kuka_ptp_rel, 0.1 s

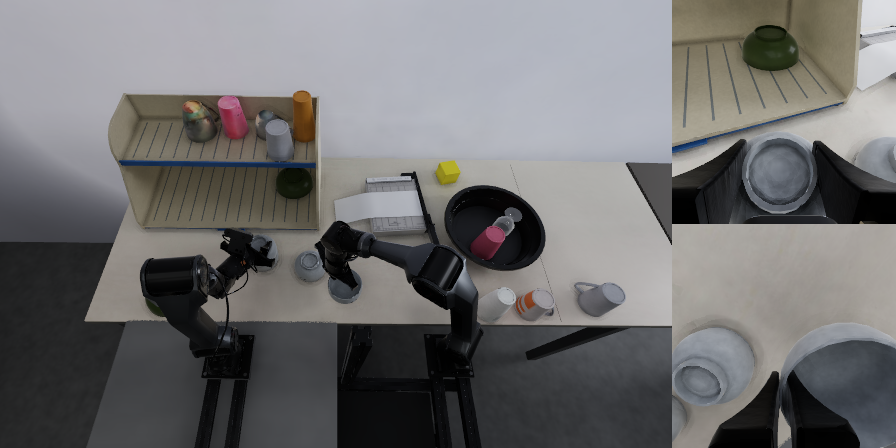R joints 58 112 -79 0 60 106, 209 14 90, 4 4 -100, -78 -63 -5, 6. L joints 8 93 -10 31 -49 -7, 310 242 98, 80 -31 -51, -36 -93 0, 55. Camera -181 33 1017, 52 -2 -86, -1 -100 2

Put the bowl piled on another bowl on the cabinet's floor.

R: GRIP(0.0)
L: PTP_REL {A1 -0.60, A2 -2.71, A3 -0.23, A4 0.59, A5 2.50, A6 -1.84}
L: GRIP(13.5)
